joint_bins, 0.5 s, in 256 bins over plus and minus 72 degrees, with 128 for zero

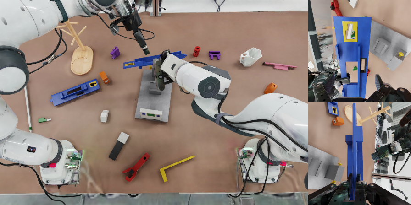R joints -26 -29 80 -140 -17 182 -27, 376 -8 322, 67 39 -63, 63 14 76, 9. L joints -13 22 -25 -89 -30 98 -137, 420 55 337, -52 -40 -75, 77 16 -62, 85. Camera -86 22 1039, 34 0 -94, -1 -100 0

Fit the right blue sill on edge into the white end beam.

144 126 126 132 142 107 148 0 144 99 140 80 108 148 128 210
